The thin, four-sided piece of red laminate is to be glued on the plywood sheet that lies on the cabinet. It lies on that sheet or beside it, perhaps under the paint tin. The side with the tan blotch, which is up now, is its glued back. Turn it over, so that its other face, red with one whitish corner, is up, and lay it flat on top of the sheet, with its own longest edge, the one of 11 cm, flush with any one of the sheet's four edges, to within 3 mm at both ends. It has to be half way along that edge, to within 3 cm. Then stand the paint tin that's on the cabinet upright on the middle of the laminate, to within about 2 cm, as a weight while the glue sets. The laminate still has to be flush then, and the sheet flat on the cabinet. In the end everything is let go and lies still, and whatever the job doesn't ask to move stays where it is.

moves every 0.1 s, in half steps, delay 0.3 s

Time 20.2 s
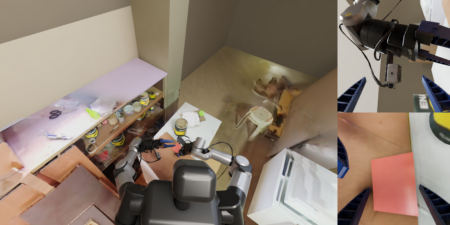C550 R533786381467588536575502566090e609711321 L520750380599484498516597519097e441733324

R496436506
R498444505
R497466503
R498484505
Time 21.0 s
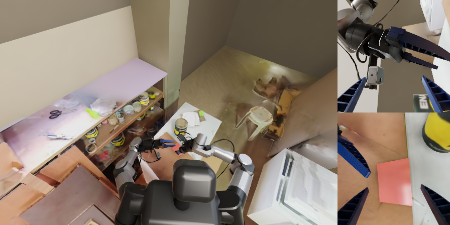C550 R532774381467587536575502566094e611707322 L520750380599484498516597519097e441733324

R498496501
R499496503
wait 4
R508498510503498501500 L499506504506500504500
R514498520504496501500 L499512509512500509500
R528500537509492501500 L496520518521498516500
R537498548511488502500 L494526525529498521500
R551498562513488502500 L492532537536500527500
R551496569516486503500 L494534541541500530500
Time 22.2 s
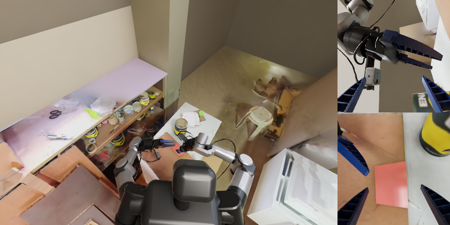C550 R534773384465586537573500569094e612707322 L520752381599489497511596525097e442732325

R550496567516488503505 L497530544543500531500
R546498562516488503505 L495532544544498533500
R540498556515486501500 L494526547544498533500
R538498550513488502500 L496522542544500533500
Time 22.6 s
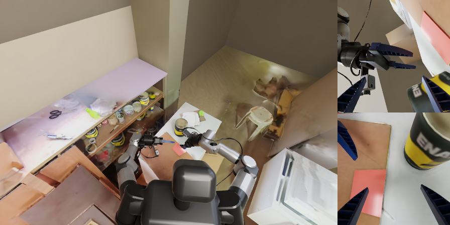C550 R543771398459580543563491577096e615707319 L519761389599513497491584554097e445726331

R530496547514488503500 L501518542544500533500
R528498543516486503500 L501516542543500531500
R525498538514486503500 L501512542543500531505e488500496
R521498535514488503500 L501508544544500533505e491504493
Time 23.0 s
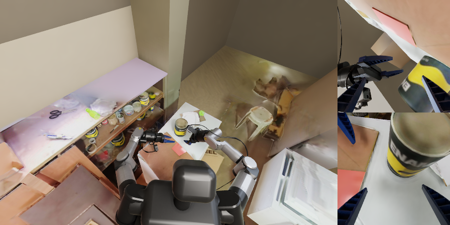C550 R550770409452575547553483583098e615708319 L518767398593536507472557577097e442722332

R518498532514488503500 L505498547544500528500
R515500529513486502500 L506498545545500530500
R511498526514486503500 L506498545546500532500
R508496523514486503500 L509494543544502533500
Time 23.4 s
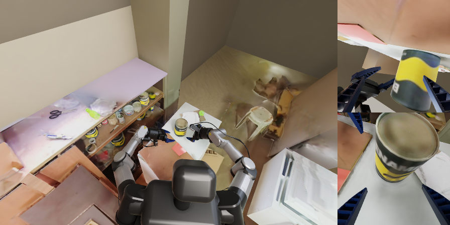C550 R554769416445568549543473586098e612710319 L518769408582553522462522590101e440720332

R506500517513488502500 L508494540538502529500e504494505
R503500514511490502500 L509490535534502524500e508498504
R501500508508492504500 L509490524524500514500
R502502506505496502500 L507494514514500510500
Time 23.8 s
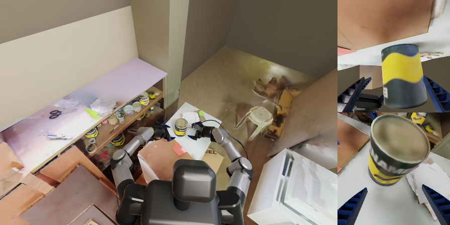C550 R555768421440563549535465587098e609713321 L519769417570561538461488591101e438718333

L503496508507500506500
L503496501
hold
hold
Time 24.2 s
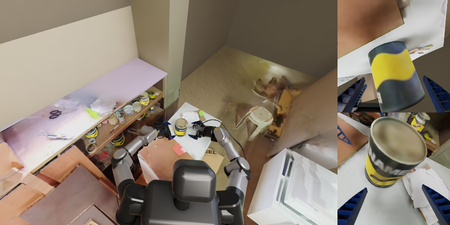C550 R556767422436559550530460586098e607714321 L520768422563562547463470588101e439717334

hold
hold
hold
R491500503 L510500505
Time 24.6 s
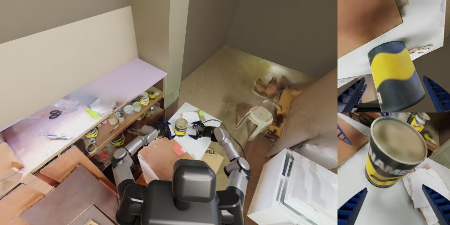C550 R556767422436559550531460586098e606714322 L520768421563562548463469588101e440717334

R479500508 L518500508
R464498511 L533498514501500497500
R454498513 L540498517
R459498511 L537500514
R469498509 L528498511
R484498508 L515500507
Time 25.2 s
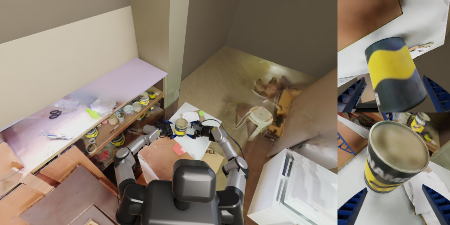C550 R550768424436559550531460586098e603714323 L526768424563561548463469588101e444717336

R489498504 L510500503
R496500501 L506502500
L506502500
L504502499
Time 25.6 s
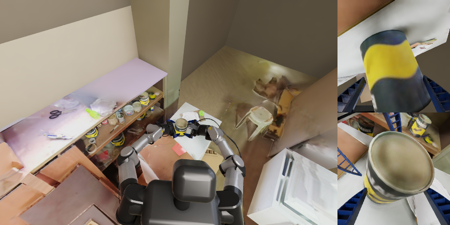C550 R545767426436558550531460586098e600714325 L529767426563561548463469588101e449716337

L504500499
L503500497
L503500497
hold
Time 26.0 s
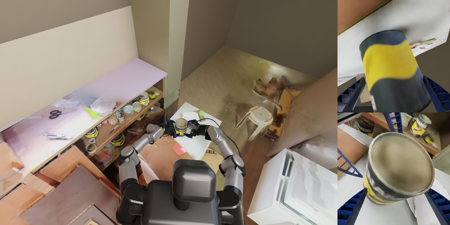C550 R545767426436559550531460586098e600714325 L529767426563561548463469588101e449716337

hold
R499500503 L501500502
R493500505 L500500506
R491498503 L502500506
R494498500 L501498504
R493498498500498500489 L503498501500500500486
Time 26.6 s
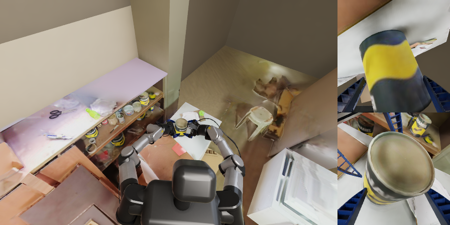C550 R545768426436559550531460586098e600714325 L530768426563561548463469588102e450716337

R493498498500498500489 L503498501500500500486
R493500498500498500491 L504500501500500500491
R493500498500498500491 L506500498499500498493
R493500498500498500491 L506500498499500498493
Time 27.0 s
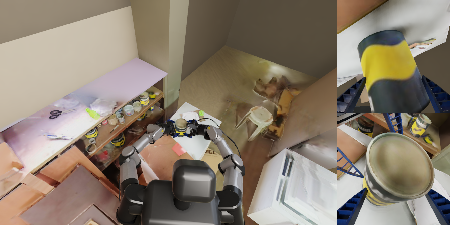C550 R544767426436559550531460586098e599713326 L529767427563561548463469587095e451716338

R493498498 L506500498500502500493
R491494499 L508496497
R491488499 L508490497
R490474497 L508476497
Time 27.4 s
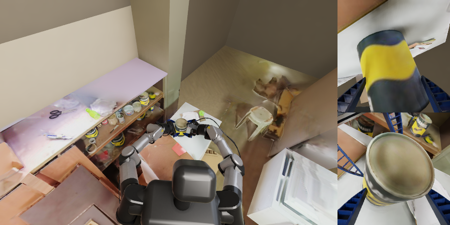C550 R544767426436559550530460587097e599713326 L529767427563561548463469587095e450716338

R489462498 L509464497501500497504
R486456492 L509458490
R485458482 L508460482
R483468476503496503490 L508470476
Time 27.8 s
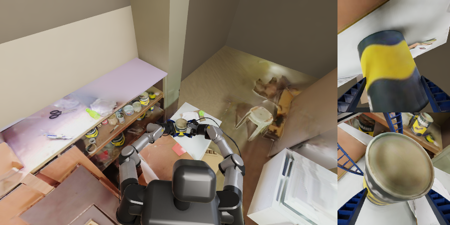C550 R545765426437561549530461587096e601712326 L529765426562562548463470588093e449715338

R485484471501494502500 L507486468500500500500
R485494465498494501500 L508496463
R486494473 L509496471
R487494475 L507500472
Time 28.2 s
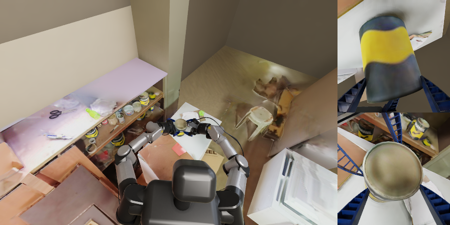C550 R544759422436559549530460587087e606711323 L529759423562561550461469587091e444713337

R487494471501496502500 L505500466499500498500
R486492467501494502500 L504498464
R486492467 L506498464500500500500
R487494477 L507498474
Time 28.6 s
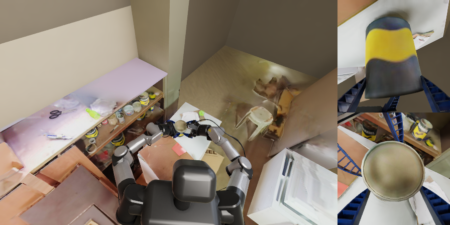C550 R543759417436560548529461587087e610712321 L528758418562560550460468586091e439712336

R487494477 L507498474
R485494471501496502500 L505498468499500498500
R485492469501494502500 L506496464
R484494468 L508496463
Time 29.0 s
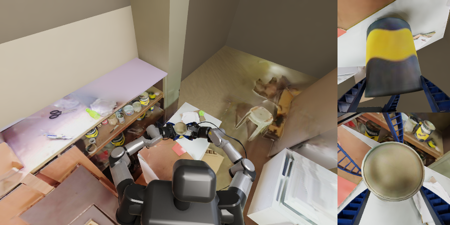C550 R542758413436560548528461588087e613712318 L528758413561561551460468586091e435713334

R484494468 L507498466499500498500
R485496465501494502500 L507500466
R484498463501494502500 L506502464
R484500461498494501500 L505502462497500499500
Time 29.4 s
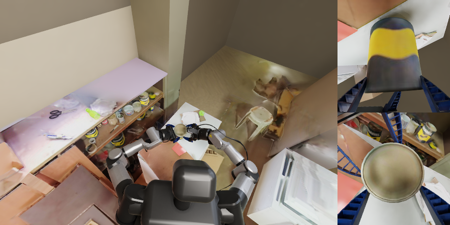C550 R542757409435559547527460588087e616712315 L527757408560560552458468585090e432713332

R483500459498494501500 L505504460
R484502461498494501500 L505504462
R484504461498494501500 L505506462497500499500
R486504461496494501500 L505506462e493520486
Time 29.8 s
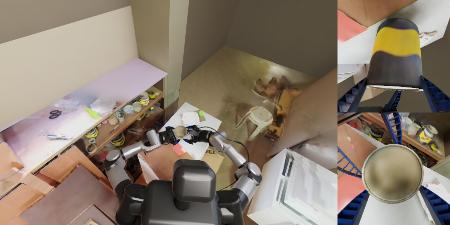C550 R541756404434559547526459588087e619712312 L527756403559560553457467584090e430714330

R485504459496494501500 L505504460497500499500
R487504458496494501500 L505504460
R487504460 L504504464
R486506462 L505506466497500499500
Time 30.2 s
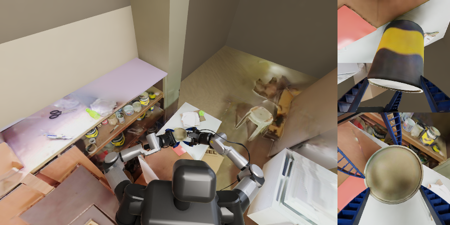C550 R540756398433559545524459588087e622712309 L526756396558560554456467584090e427717327

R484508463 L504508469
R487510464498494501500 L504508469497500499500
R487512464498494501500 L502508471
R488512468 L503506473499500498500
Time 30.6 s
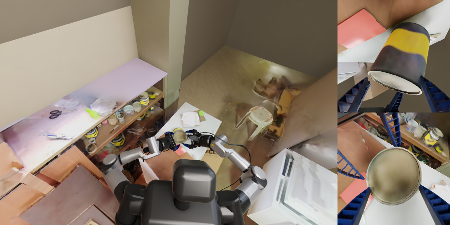C550 R540756393433559545523459588087e625712307 L526756391558560555455468583090e425718325

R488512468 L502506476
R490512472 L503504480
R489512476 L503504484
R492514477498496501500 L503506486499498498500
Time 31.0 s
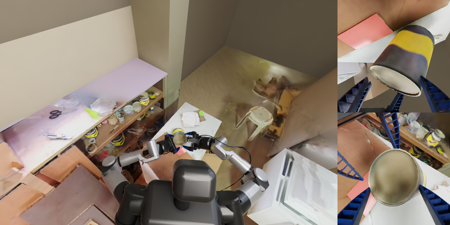C550 R539757389432559544522459589086e626712304 L525758386558560555455468583090e424720323

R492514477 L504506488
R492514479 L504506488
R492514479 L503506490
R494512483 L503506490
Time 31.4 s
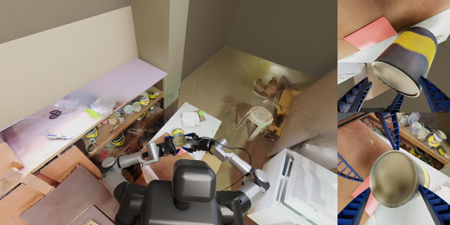C550 R538758386432558544521459589086e627713303 L525759384557560555454468583089e424722321

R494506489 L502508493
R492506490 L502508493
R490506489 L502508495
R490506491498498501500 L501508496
